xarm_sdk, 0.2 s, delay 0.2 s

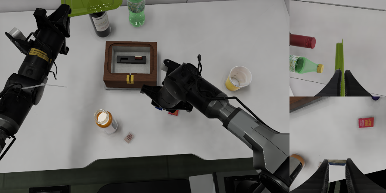R 267 -50 142, 1 15 -99, -40 -91 -14, 19. L 466 187 325, 95 -30 -13, 16 7 98, 3. Camera 97 7 862, 26 -1 -97, -4 -100 0
right.set_servo_cartesian([266.8, -49.5, 142.3, -171.7, 2.9, -23.2])
right.set_gripper_position(167)
left.set_servo_cartesian([465.9, 186.5, 324.6, 97.5, 6.5, 73.3])
left.set_gripper_position(30)

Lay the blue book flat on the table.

right.set_servo_cartesian([197.6, -65.1, 53.6, -177.1, 38.8, -33.1])
right.set_gripper_position(65)
left.set_servo_cartesian([465.8, 186.6, 324.8, 97.5, 6.5, 73.3])
left.set_gripper_position(0)
